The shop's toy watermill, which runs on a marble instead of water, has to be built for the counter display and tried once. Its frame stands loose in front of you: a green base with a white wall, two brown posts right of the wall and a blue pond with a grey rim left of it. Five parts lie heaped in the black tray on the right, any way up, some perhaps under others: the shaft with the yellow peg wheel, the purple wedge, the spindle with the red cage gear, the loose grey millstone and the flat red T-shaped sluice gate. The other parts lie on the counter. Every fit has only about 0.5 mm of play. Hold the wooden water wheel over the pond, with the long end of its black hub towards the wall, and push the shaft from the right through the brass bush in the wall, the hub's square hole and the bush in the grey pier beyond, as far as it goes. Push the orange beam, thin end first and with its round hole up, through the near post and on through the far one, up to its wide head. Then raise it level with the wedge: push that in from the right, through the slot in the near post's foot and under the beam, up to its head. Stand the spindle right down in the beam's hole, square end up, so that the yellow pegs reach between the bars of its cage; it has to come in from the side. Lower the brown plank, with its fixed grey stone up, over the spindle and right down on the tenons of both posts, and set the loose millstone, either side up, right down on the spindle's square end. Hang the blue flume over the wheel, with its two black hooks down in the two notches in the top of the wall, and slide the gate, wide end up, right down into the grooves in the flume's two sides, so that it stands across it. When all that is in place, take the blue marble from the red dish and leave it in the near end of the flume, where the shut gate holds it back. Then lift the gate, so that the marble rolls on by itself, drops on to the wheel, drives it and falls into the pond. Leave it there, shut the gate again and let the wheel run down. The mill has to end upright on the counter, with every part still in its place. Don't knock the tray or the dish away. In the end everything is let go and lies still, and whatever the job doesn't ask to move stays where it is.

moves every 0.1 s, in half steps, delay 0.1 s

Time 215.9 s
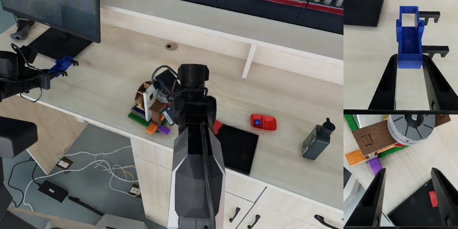C551 R505646374482572566579471553052 L400654419534540585593499463029

R513514493498488480500 L571470467500508500490
R507508496498492488500 L547476480
R510506498498492488500 L546478486
R514510497496488482500 L557474488502502498490
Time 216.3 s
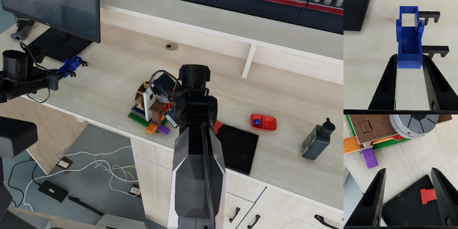C551 R507647373485575565571462560052 L409649415536541584592500461029

R514508497497488484500 L571468486502508498490
R512510500495490487500 L571474488500506500490
R513510502497490484500 L572474491500504500490
R509510502497492486500 L569476490
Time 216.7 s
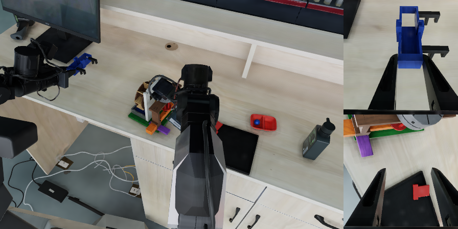C551 R509649372489577563560455566052 L423644412539540583590500457029

R508510500496492489500 L567478490502504498490
R510510500495488487500 L571478489502504498490
R513508502495488487500 L577480488502506500490
R513510502495488485500 L576480484
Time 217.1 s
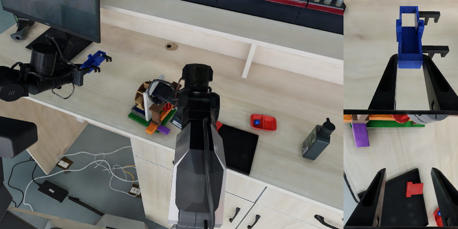C551 R511650372491580560550452572052 L436640410541540582589500455029

R515510501494486483500 L576480480502504498490
R512510500495488487500 L563482481
R515510501495488485500 L563484477500504498490
R517512503494482479500 L564484473500504500490
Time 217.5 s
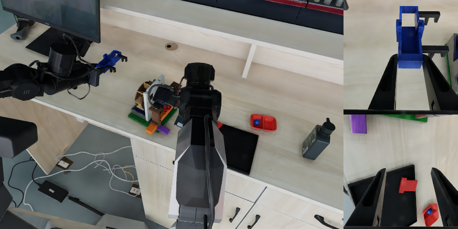C551 R514651372495582557537448577052 L448637407543540581588500453029

R511508504495488487500 L549488478
R513512502493488487500 L546490474502504498490
R516514499492480479500 L549490470502502498490
R520516500489478476500 L556490462502504498490
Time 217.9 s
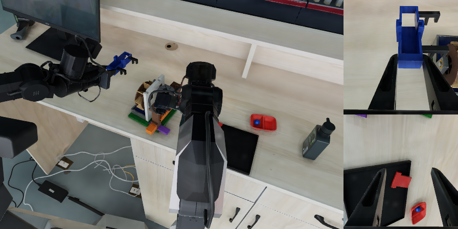C551 R516653372499585553519448583052 L457635402544539581588500452029

R521516502487476476500 L554494462502506500490
R521516504487474478500 L542494467
R523518503487474478500 L538494468502504498490
R523518503487474478500 L536494466
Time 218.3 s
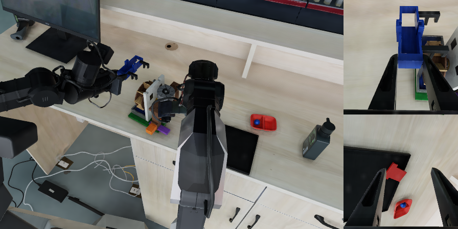C551 R520656372504588547493453588052 L466635395547538580586501449029

R523516501485474478500 L530498469
R523516501485474478500 L527498470
R523516501486474480500 L525498472502502498490
R520516500484472481500 L521496473
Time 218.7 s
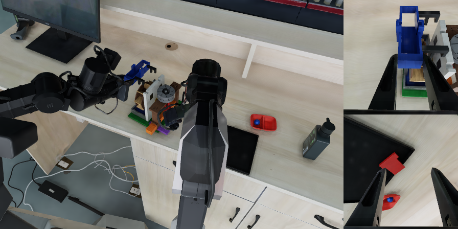C551 R525658372509591540468464588052 L471634390548537579585501448029

R522516500484472481500 L517498474502502498490
R520516500484472483500 L509498484
R520516498484472483500 L505500493
R520514498485476485500
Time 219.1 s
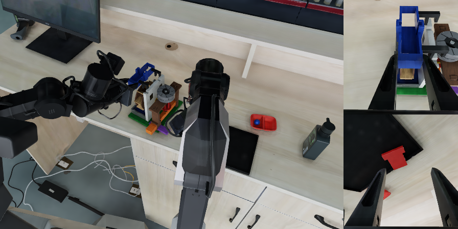C551 R529660371514593533445480581052 L474634387549536579585500447029

R516514499487480488500
R514512499488482490500
R514512499488482490500
R514510499488480490500
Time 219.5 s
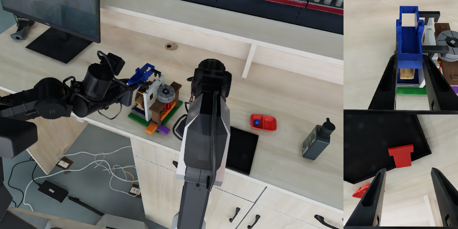C551 R532662371517594528432491573052 L474634387549536579585500447029

R514510497488480490500
R510508498493490495500
R504504499
hold
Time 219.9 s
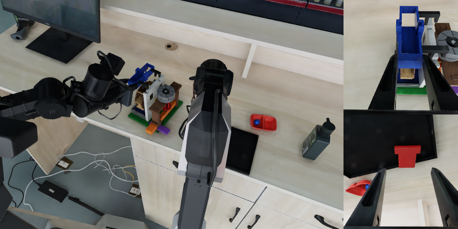C551 R534663371519595525426497567052 L474634387549536579585500447029

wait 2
R504522507498500498500
R504540511497500496500
R504548509
R501534504498500498500
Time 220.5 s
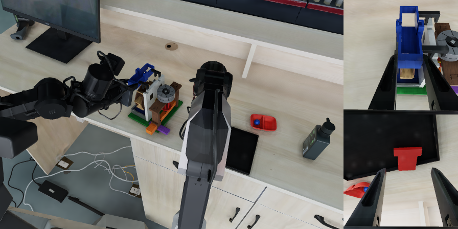C551 R534668372520595524426499567052 L474634387549536579585500447029

R503524504
R503522505
R505522503
R505520503
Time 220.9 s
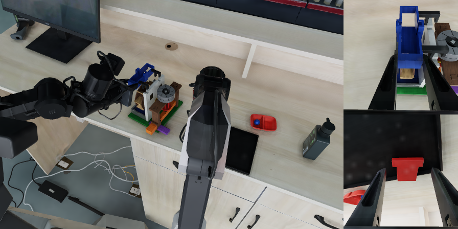C551 R535672373521595524426499567052 L474634387549536579585500447029

R504518501
R502514502
R502512502
R502514502
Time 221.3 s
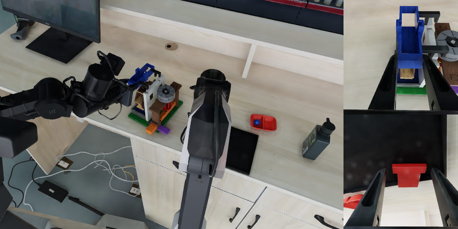C551 R536675374521595524426499567052 L474634387549536579585500447029

R500510500
R498504500
R498502500500500498476
R498502500500500498476
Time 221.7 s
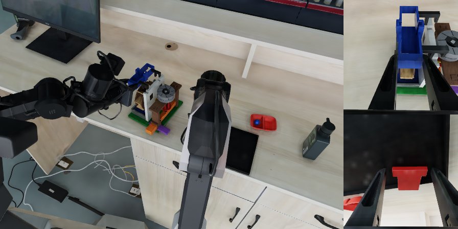C551 R536676374521595524426499568041 L474634387549536579585500447029

R498502500500500500487
R498502500498500500489
R498502500500500500489
R498504500498500500489
R498502500
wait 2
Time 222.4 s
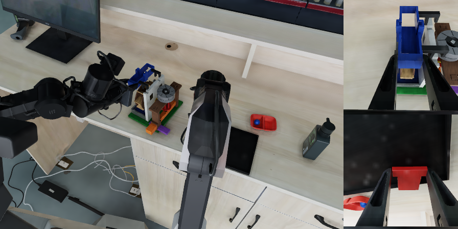C551 R536676374522595524426500568039 L474634387549536579585500447029

hold
L499502506500502500490
L500504510500504498490
L500510508
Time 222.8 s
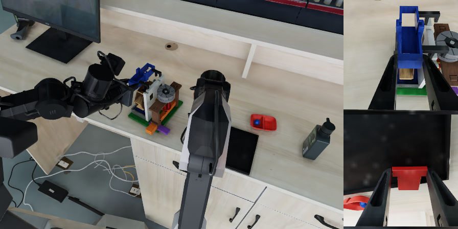C551 R536676374522595524426500568039 L475635387550536578584499446029

L495504507
L496502503
L498502500
L502502500
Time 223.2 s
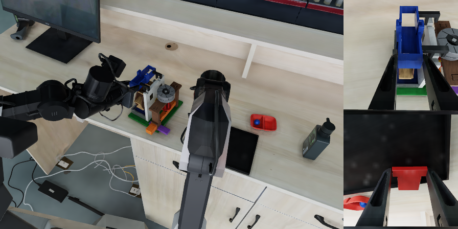C551 R536676374522595524426500568039 L474637387550536578584499446029

L504504499
L506504499
L505504497
L502504500
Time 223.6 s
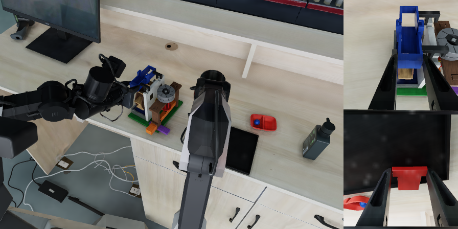C551 R536676374522595524426500568039 L475637387550536579584499446029

L500508502
L500510502
L498514500
L498506500
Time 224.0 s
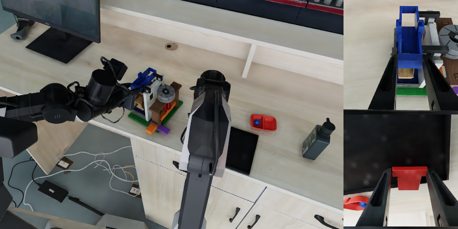C551 R536676374522595524426500568039 L475640387550536579585499447029

L496502503
L498500498
L497500495
L494500493
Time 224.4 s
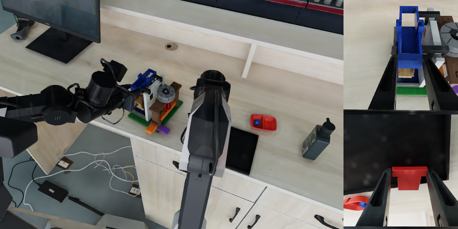C551 R536676374522595524426500568039 L475640387550536579584499446029

L494500493
L496500493
L496500493
L498504498
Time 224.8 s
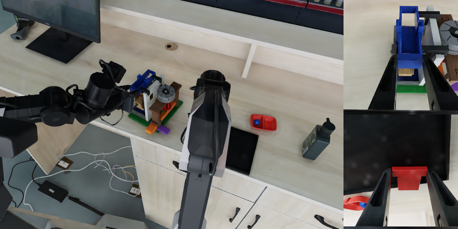C551 R536676374522595524426500568039 L474641386550536579584499446029

L501510504
L499510504
L499510506
L501508506
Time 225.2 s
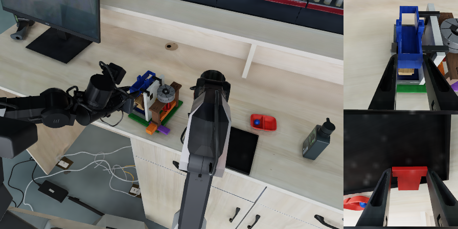C551 R536676374522595523426500568039 L474642386550536579584499446029

L501504506
L501502504
L499500504
L499502504
L499502504
L501500504
hold
L499502504
L499502504
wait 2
L500496498502500502514
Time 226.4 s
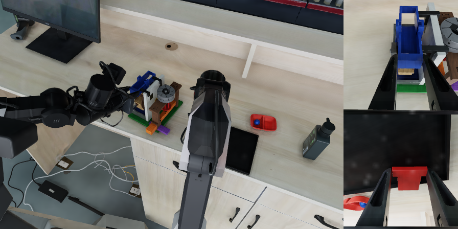C551 R536676374522595523426500568039 L474642386551536578584499446029

L498494492500500502513
L498494492500498500508
L500494492
L501498494
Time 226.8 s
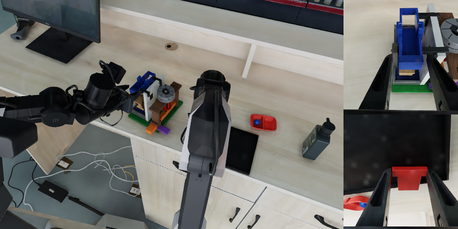C551 R536676374522595523426500568039 L474641387551536578584499446041

L501500494
L501500494
L501500494
L501500494
L501500494
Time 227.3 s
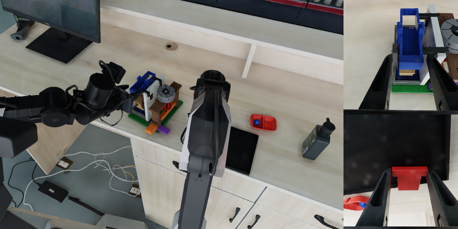C551 R536676374522595523426500568039 L474641386550536579584500446041

hold
hold
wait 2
R500470500502500500490 L488492480
R498440502504500499490 L474484462498502498500
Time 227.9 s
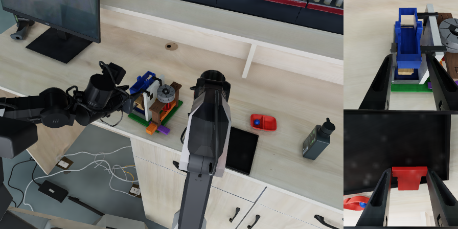C551 R536675373521595522426501567039 L473642385550536579585500447041

R501440504506502499490 L478482464
R493436516513502491490 L481476488496508491500
R486426521517502484490 L481482506493514485500
R486440519516498487490 L480494512496510491500
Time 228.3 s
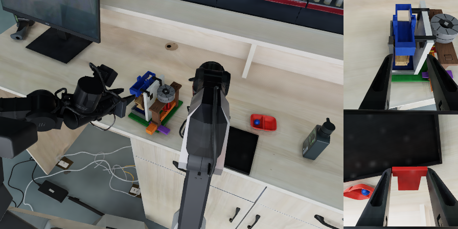C551 R534666376526593525427502569039 L471638380557536574580493441041

R479440517518500486490 L482492524498510488500
R475430519523502483490 L495494524494518483500
R471432520523500485490 L492498528495514487500
R469428519526500487490 L495502536499512486539
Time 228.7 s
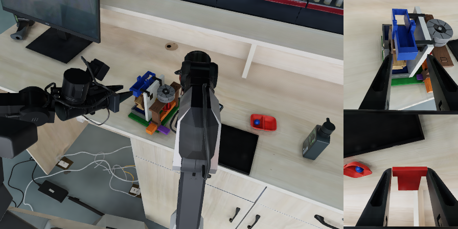C551 R530657380534588534427502569039 L469637384568532566573482434041

R469424519527502484490 L507504535501516484539
R468428515526500487490 L503510536500514488525
R467426511526500489490 L501506535502512489506
R467420509531502490490 L503510532502512489500
